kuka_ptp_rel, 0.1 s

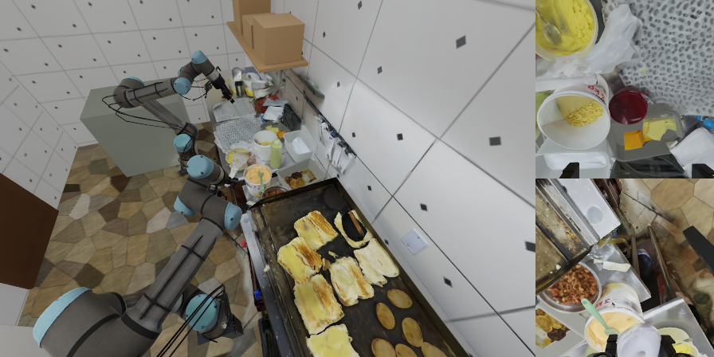R joints 134 -110 108 -116 -83 -12, 219 -71 475, 26 42 -87, -85 53 0, 35. L joints 72 -126 111 -103 -82 -15, 380 569 505, 49 0 -87, 1 100 1, 88. Camera 203 -687 1232, 20 59 -78, 95 -32 0

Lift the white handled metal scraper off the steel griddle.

R: GRIP(0.0)
